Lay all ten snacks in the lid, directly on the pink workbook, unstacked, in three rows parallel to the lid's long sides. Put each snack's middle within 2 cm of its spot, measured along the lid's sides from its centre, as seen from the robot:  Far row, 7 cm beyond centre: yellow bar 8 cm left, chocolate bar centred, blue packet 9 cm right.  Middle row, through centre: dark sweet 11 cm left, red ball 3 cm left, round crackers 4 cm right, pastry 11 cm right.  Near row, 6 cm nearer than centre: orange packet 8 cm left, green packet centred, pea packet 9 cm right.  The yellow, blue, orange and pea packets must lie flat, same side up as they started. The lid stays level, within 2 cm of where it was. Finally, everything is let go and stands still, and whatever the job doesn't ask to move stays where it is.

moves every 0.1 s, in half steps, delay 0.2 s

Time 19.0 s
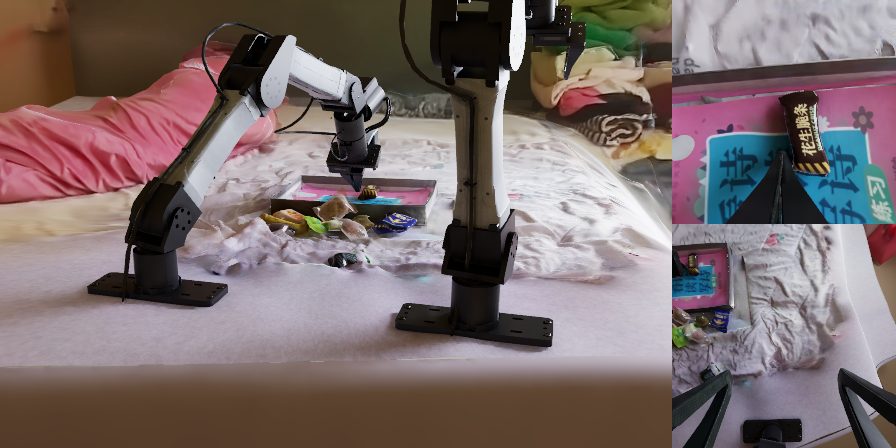C517 R574529538514588546596499472098 L513597632513587548596501473000

L505524483496506498500
L484522502501500503500
L483518504
L488512497
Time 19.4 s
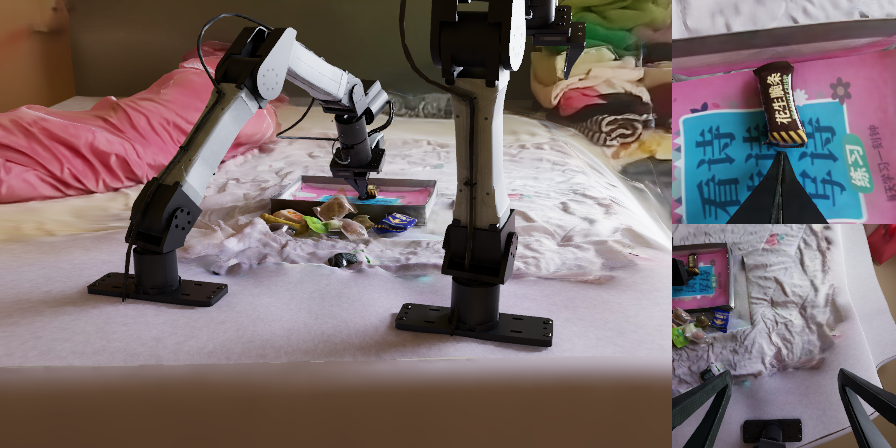C517 R574529538514588546596499472098 L516599626517588544595498468000

L490508498
L490508498
L490508498
L490508498
L492506499
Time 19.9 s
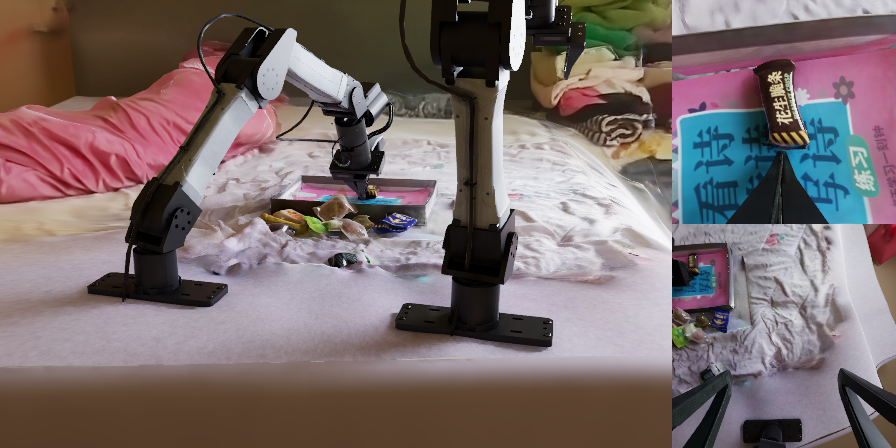C517 R574529538514588546596499472098 L515600626517588545595498468000

L496500500
hold
hold
hold
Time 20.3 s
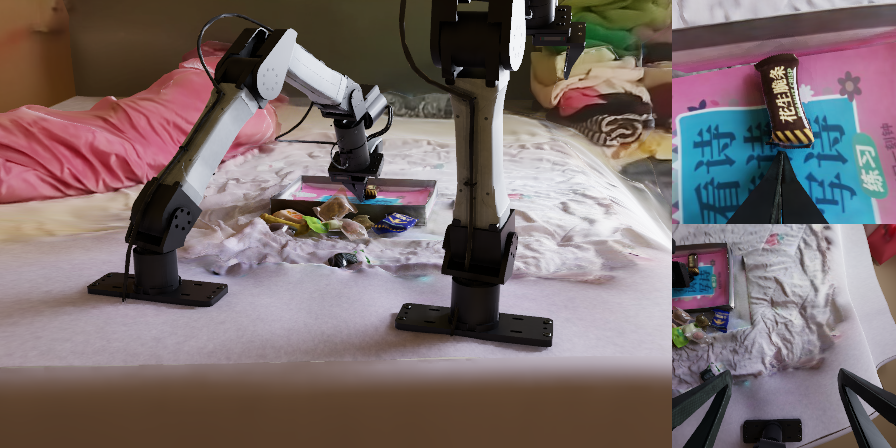C517 R574529538514588546596499472098 L515601626516588544595499468000

L498500499500500500520
L498500499500500500520
L496500498500498500511
hold
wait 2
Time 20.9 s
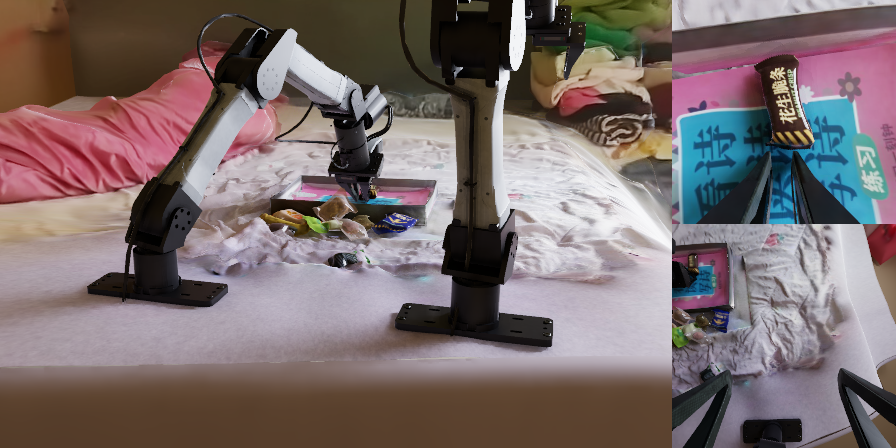C517 R574529538514588546596499472098 L515601627516588545595499468020

L498494506500500500500
L501488513503500499500
L500488522
L499488528
L504488532
L507492529
L509494519
L511496511
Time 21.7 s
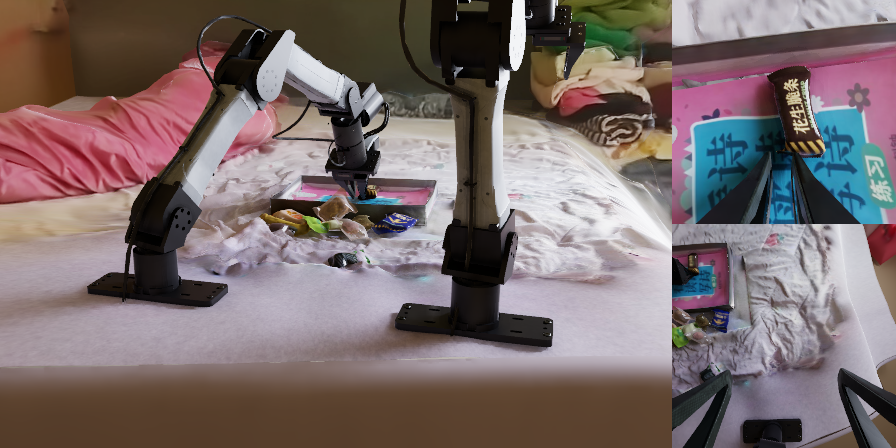C517 R574529538514588546596499472098 L513600630515588546595500469020

L511494509
L511494509
L512494507
L512494507
L512494507
L512494507
L512494507
L510496507
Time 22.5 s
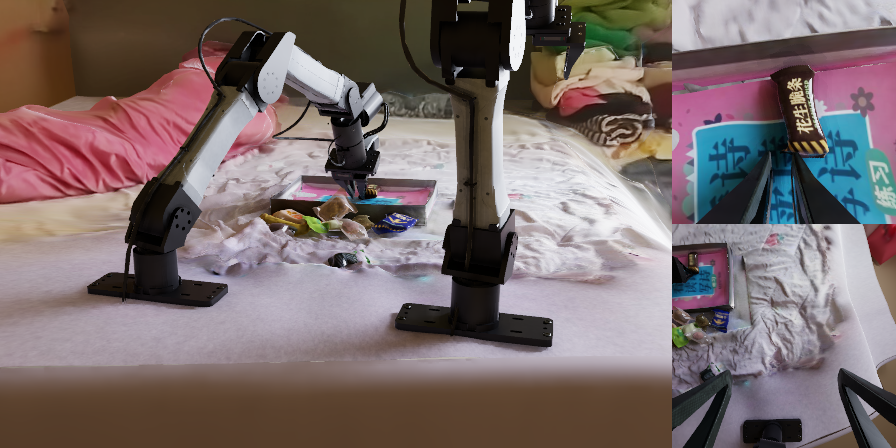C517 R574529538514588546596499472098 L513601631515588546595500469020

L507496503
L506498501
L505500498
L504500500
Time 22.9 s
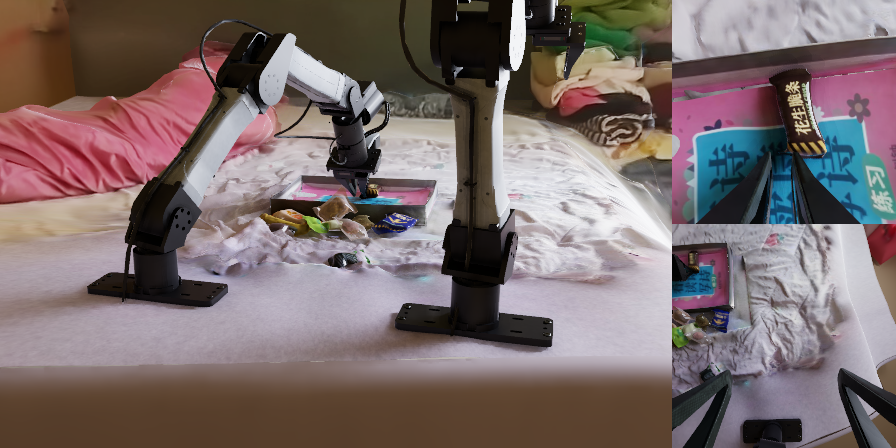C517 R574529538514588546596499472098 L514600632515587546595500469020

L505500498
L505500498
L504500500
L505500498
L505500498
L505500498
L504500500
L510478496499500497519
L515456491502502496519
L529452514508500492540
L540454534511500489539
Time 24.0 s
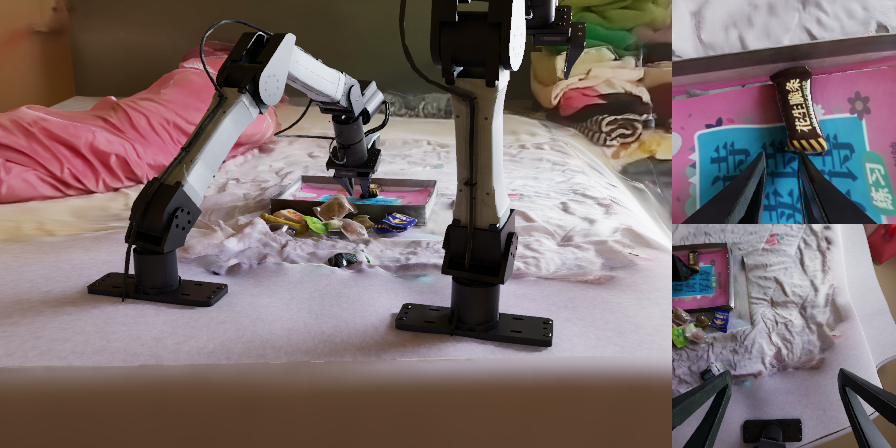C517 R574529538514588546596499472098 L513599631515588546595500468034

L540482545514496488527
L531528535509496493509
L504558526504492500500
L482556523503488503500
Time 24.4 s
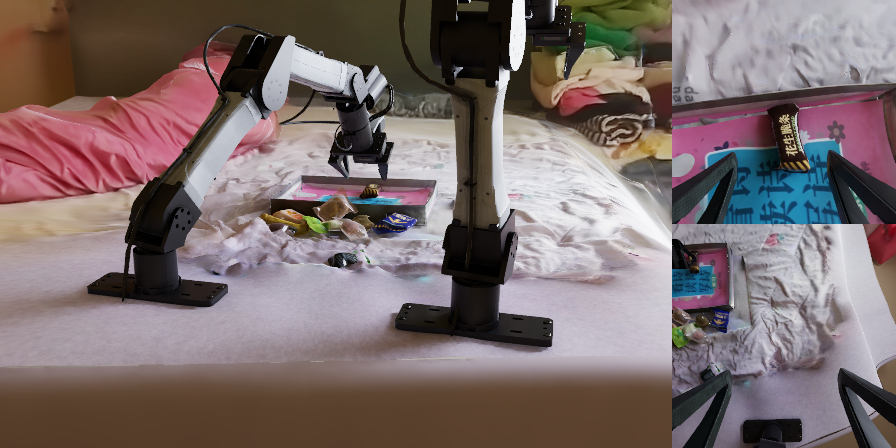C517 R574529538514588546596499472098 L518593638519584551595498469081

L485528515504490502495
L485512511504492502495
L488514508499494502492
L491514505499494502492
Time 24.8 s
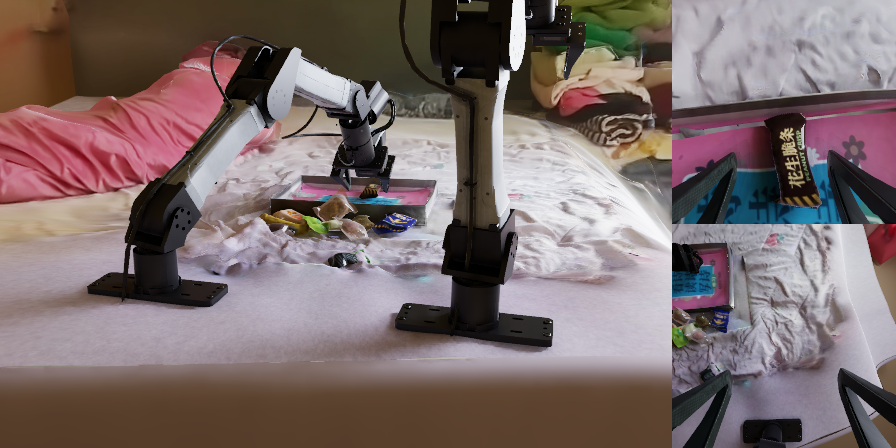C517 R574529538514588546596499472098 L518599641518582554595499470079

L494514508500494500492
L498506510500496500492
L498500510501496498492
L497500507501496498492
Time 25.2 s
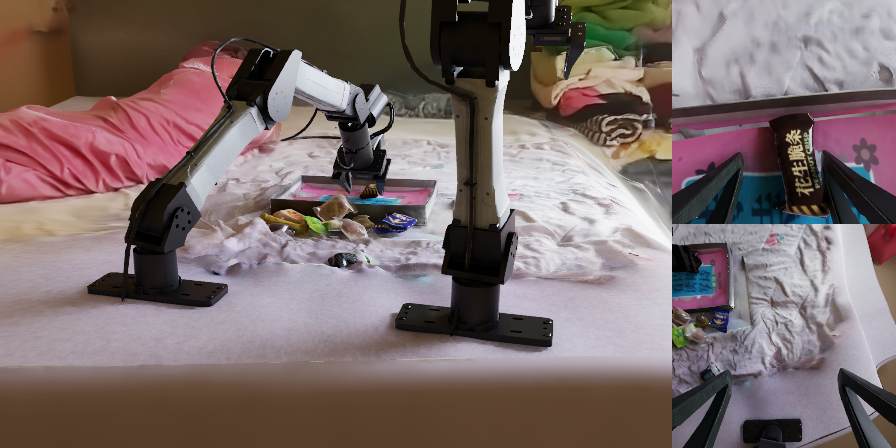C517 R574529538514588546596499472098 L517601642516583554596500471067

L496500505500496500492
L498500506500496500492
L498500504501496498492
L497500503501496498492
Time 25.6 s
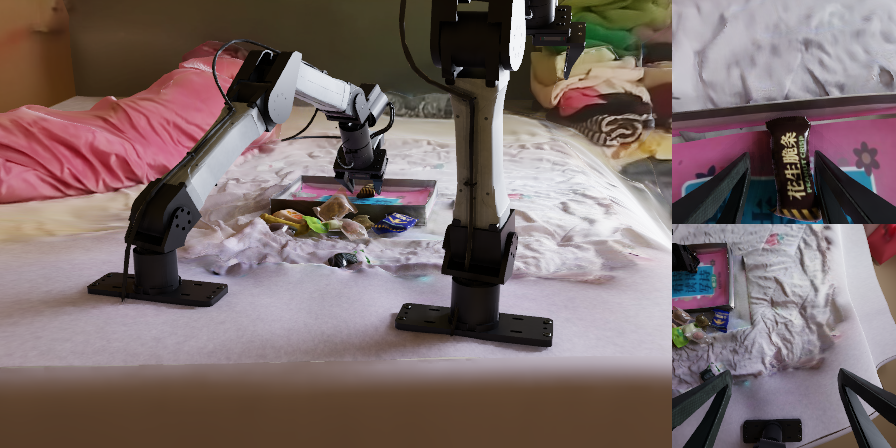C517 R574529538514588546596499472098 L517601642516583554596500471055

L497500503501496498492
L497500503501496498494
L497500503
L497500503
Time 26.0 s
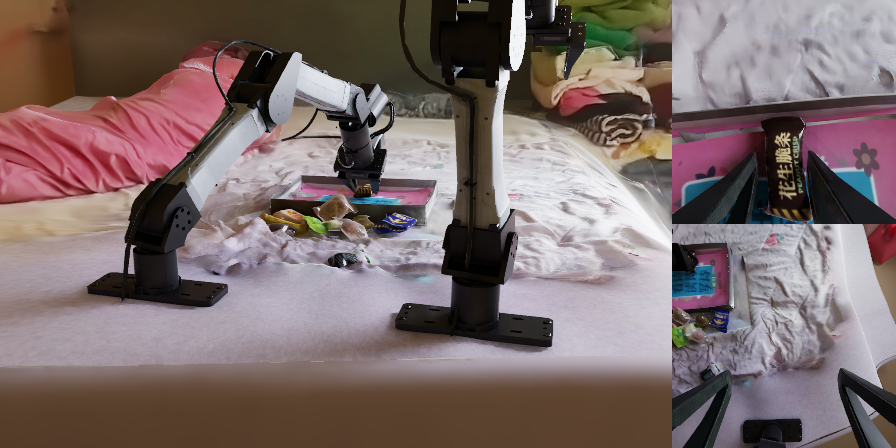C517 R574529538514588546596499472098 L517601642516583554596500471043

L497500503
L497500503
hold
hold
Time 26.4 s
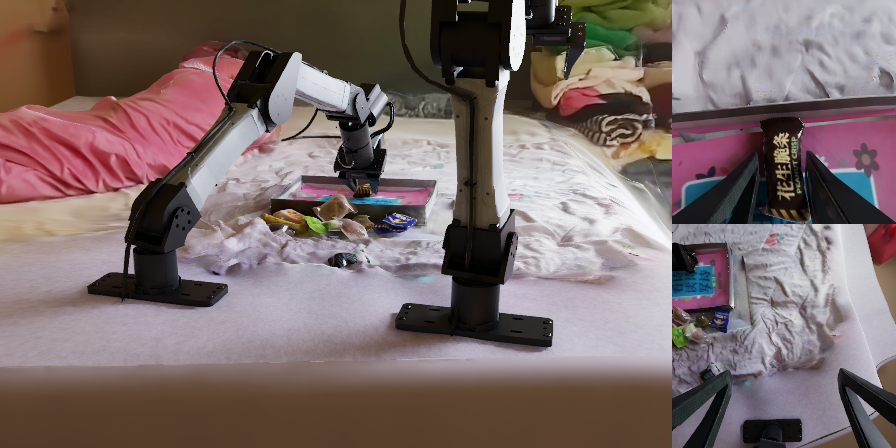C517 R574529538514588546596499472098 L517601643516583554596499472042

hold
L498502499
L499502497
L499504497499500502517
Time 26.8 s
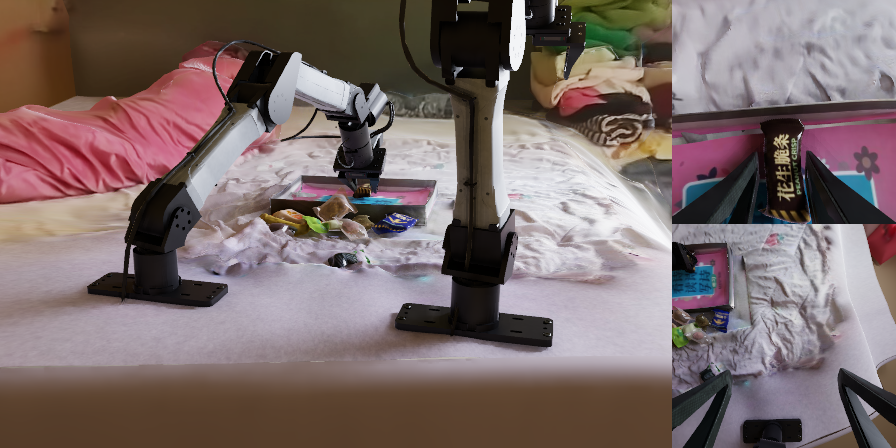C517 R574529538514588546596499472098 L517601643516582554596499473042

L499504497499500502517
L499502497499500502508
L499502497
L500504496
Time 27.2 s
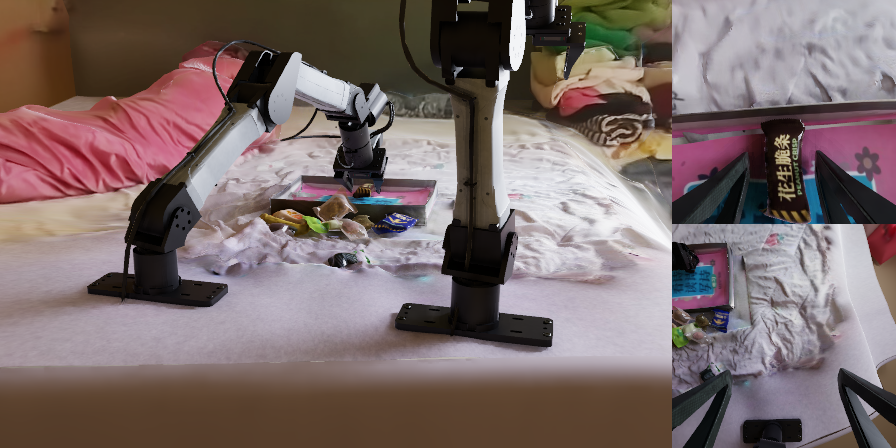C517 R574529538514588546596499472098 L517601643516582555596499473058

L502504496
L502476496
L502450496
L505406493501504498505
L511368494507508494505
L523380447509514493510
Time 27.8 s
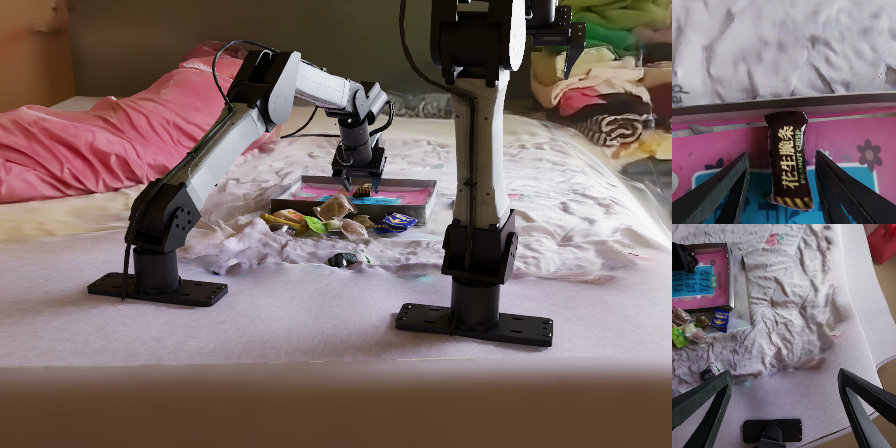C517 R574529538514588546596499472098 L516599641513584552596501474059

L537388403513518490508
L544408360512522492511
L561428337512526492508
L564454323509526493511
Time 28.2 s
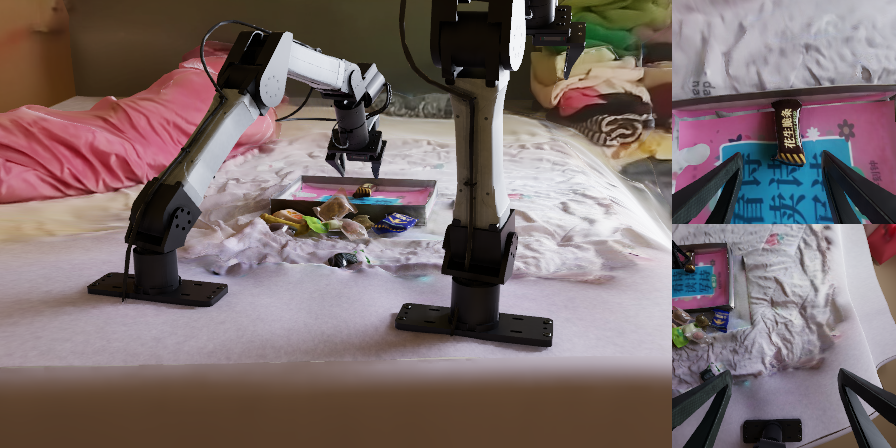C517 R574529538514588546596499472098 L515589634515584553596500471072

L559468321507524494507
L555470324505522493500
L554464327507522490500
L544484356508518491500
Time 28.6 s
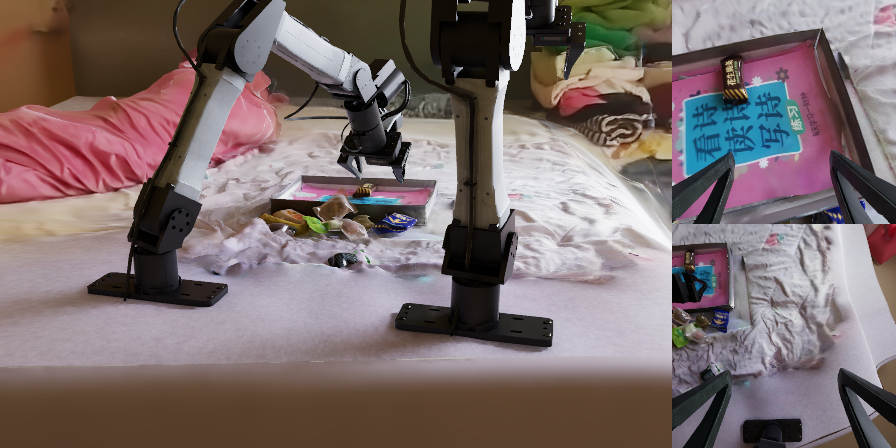C517 R574529538514588546596499472098 L524586606525581553591500458084

L534508384508514491500
L505536443505502498500
L481550488503494503500
L483524504504494502500
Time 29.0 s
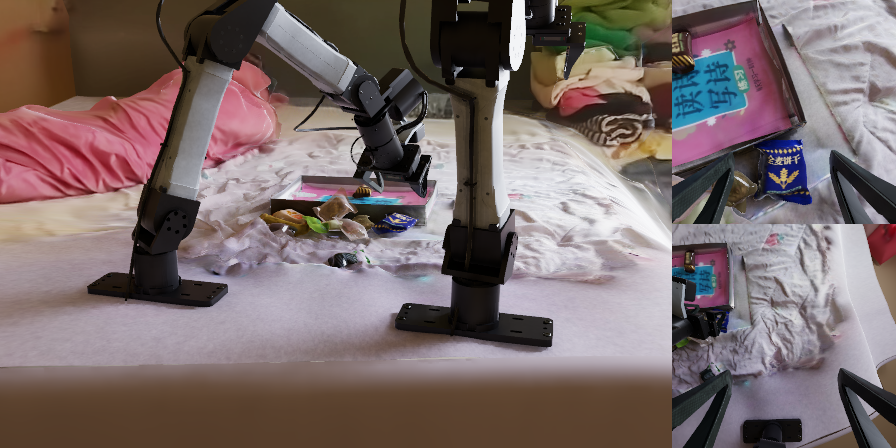C517 R574529538514588546596499472098 L531589584533579552586498448084

L490514502
L492510499
L496508498
L496508498
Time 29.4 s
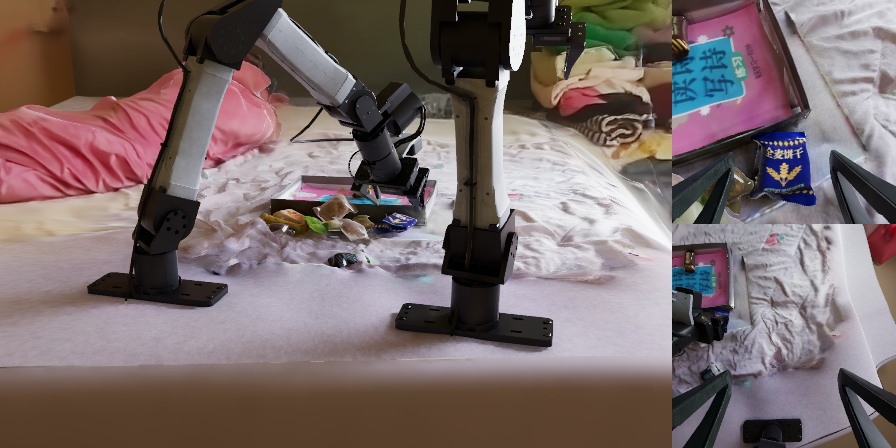C517 R574529538514588546596499472098 L530592583532578554587499450084

L496508498
L496508498
L496508498
L497508497
L497508497
L497508497
L497508497
L497508497
L500532500
L502552505
L499568502
L494568498498500506500
L496552498
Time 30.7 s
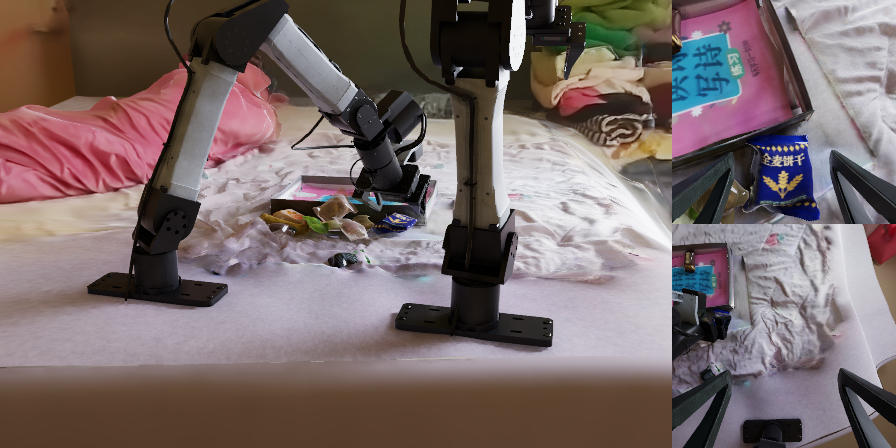C517 R574529538514588546596499472098 L531597584532577555587499451084

L498538499
L498520495
L493510491496502505500
L492512488494502504500
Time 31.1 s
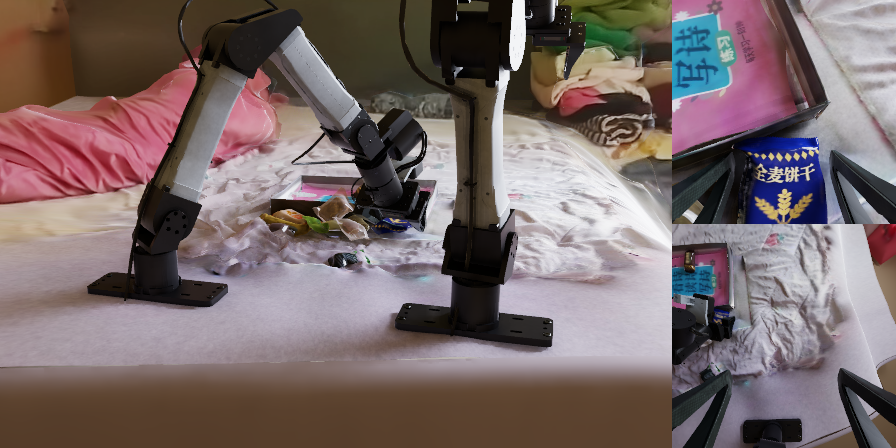C517 R574529538514588546596499472098 L531603585532576556587499451084

L494512489494502504500
L494512489494502504500
L494512489494502504500
L494512489494502504500
L494510489494502504500
L493510491494502504500
L496508490495502502500
L495508491
L495508491
L495508491
L495508491
L495508491
L495508491
L497508492
L498506495
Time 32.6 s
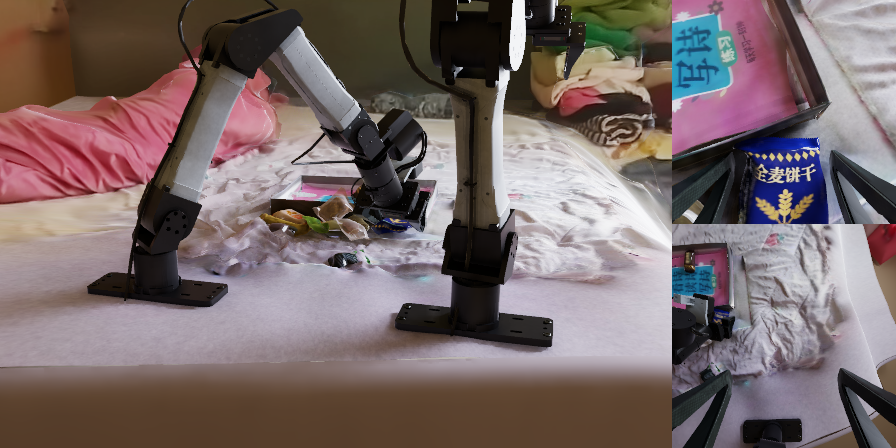C517 R574529538514588546596499472098 L531603585532576556587500451084

L498508495
L498508495
L498506495
L498506495
L498506495
L498508495
L498506495
L498506495
L498506495497502501495
L498508495497502501495
L501506494497502501492
L501506494497502501492
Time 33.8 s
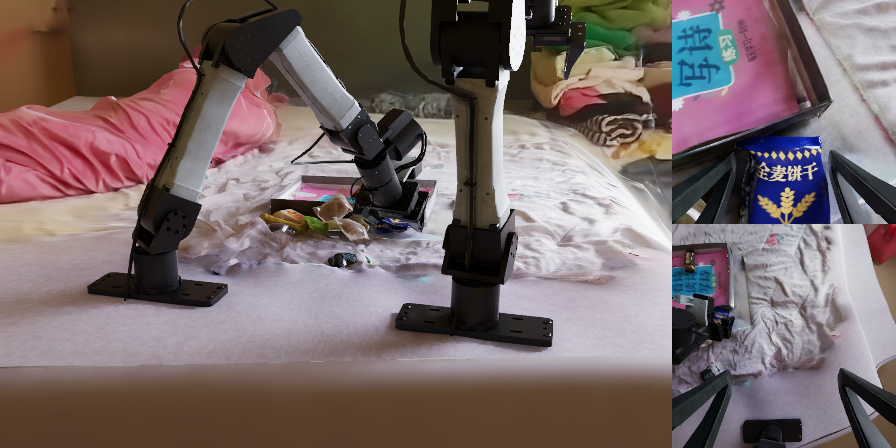C517 R574529538514588546596499472098 L530603585531577556587500451081

L501506494497502501492
L501506494497502501492
L502506494497502501492
L502506496498502499492
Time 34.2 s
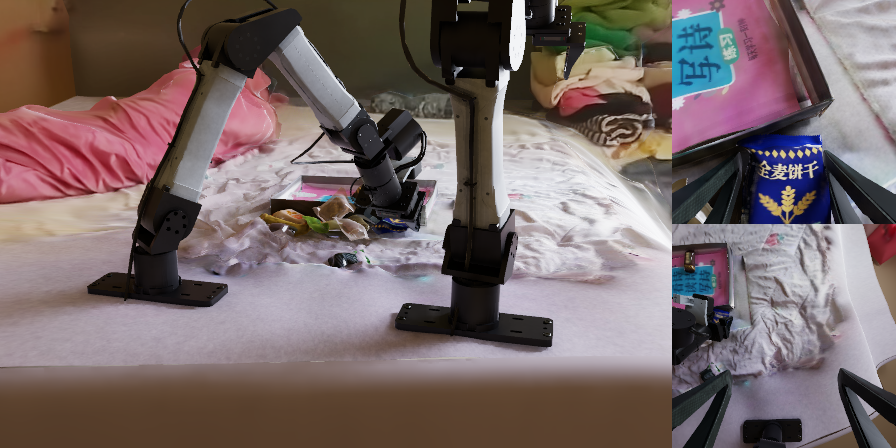C517 R574529538514588546596499472098 L530603585531577556587500452070

L502506494498502499495
L502508494497502501495
L502480494497502501506
L502452494
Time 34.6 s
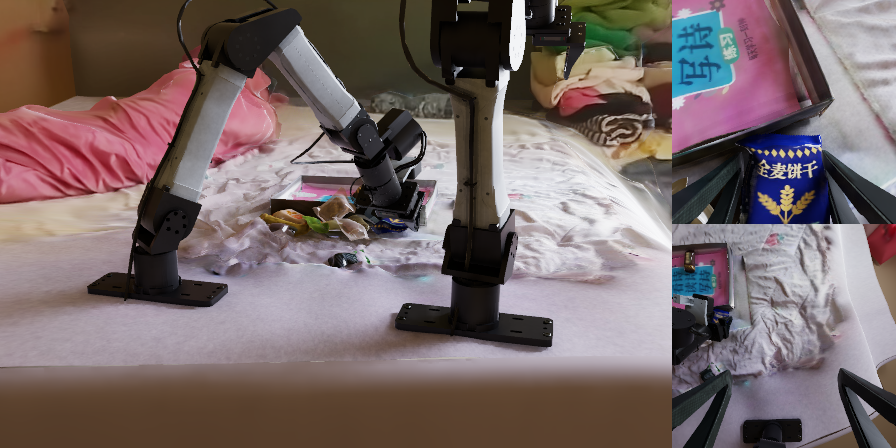C517 R574529538514588546596499472098 L530603585531577556588500452068

L505408498502500496500
L516366509508496491500
L534340558517492481500
L555318606525486472500
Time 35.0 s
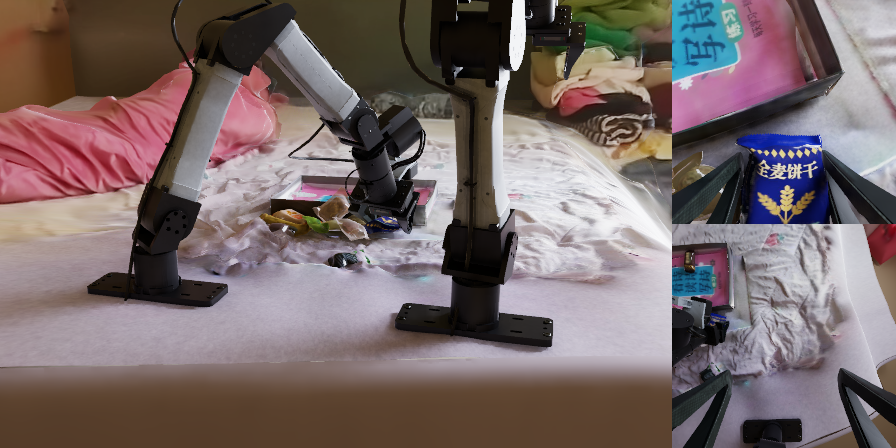C517 R574529538514588546596499472098 L525602580523584549587504452068

L555348652526484470500
L545400671523482477500
L538458671517486486500
L538486662513490490500
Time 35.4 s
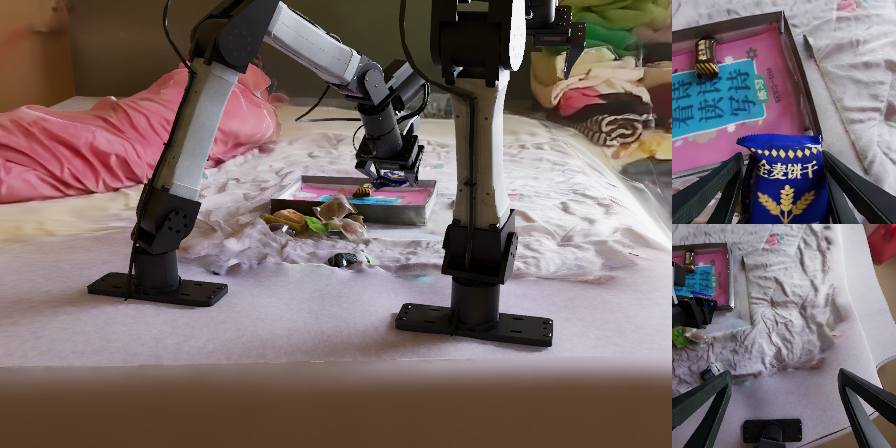C517 R574529538514588546596499472098 L530582596526579555591498459068

L545474660514492488500
L548456664517494486500
L545466645523494482500
L539488623528494479500
